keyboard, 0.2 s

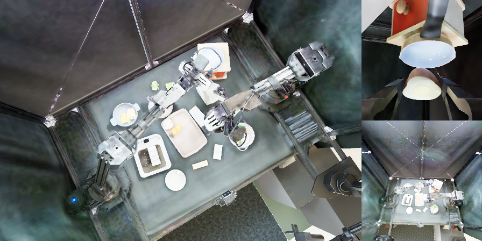R 156 928 188, 2 100 2, 84 -3 55, 24. L 111 923 420, 55 49 68, -78 1 63, 46. Camera 1127, 0 98 19, 100 0 0

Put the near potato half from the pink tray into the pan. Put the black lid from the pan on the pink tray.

R> a20 f19 s10 q2 x24 L> d5 r4 w11 i2 e2 l1 x46
